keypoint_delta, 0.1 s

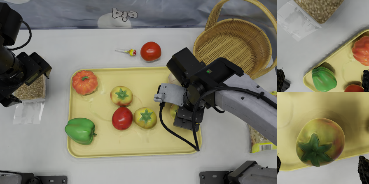R 150 636 161, 0 100 0, 26 0 96, 93. L -280 555 201, 0 100 -2, 67 1 75, 93. Camera 721, 1 95 32, 100 -1 0

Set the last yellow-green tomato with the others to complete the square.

R496526502500498494503500502 L499494496506498508499503503
